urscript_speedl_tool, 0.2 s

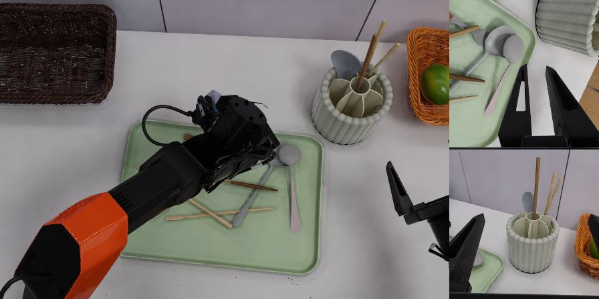R 286 690 230, -33 -7 94, 94 -1 33, 96. L 71 793 293, 52 73 44, 68 -67 31, 17. Camera 925, 0 94 33, 100 0 0

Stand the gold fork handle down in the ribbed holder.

speedl(in_tool([0.000, 0.000, 0.000, 0.00, 0.00, 0.00]), a=5) # right
rq_move(1) # right
speedl(in_tool([-0.006, -0.115, -0.003, 0.72, -0.05, -1.00]), a=5) # left
rq_move(210) # left
